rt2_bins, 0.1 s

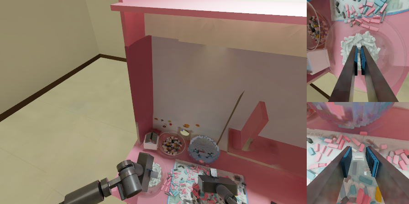R 379 -281 33, 63 -6 -77, -10 -99 0, 26. L 362 16 87, 28 -29 -92, -91 21 -34, 5. Base. Camera 57 0 840, 75 1 -66, 0 -100 -1

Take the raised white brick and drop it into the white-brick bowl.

0 128 128 127 128 128 128 164 128 128 128 128 128 128 185 128 128 128
